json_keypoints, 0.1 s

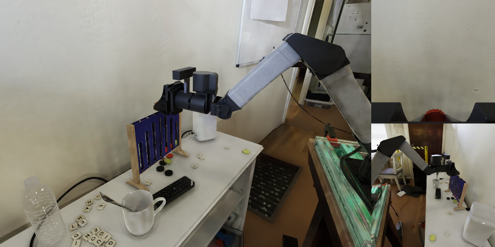R 640 -20 270, 98 -21 1, -21 -98 0, 29. Camera 318 567 504, 32 -85 -41, -94 -35 0
{"arm": {"points": [522.6, 5.7, 269.1, 645.0, 3.8, 269.8, 634.6, -43.8, 269.9]}}

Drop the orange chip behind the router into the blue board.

{"arm": {"points": [522.5, 5.8, 265.2, 644.2, 0.6, 265.3, 635.2, -40.3, 265.4]}}
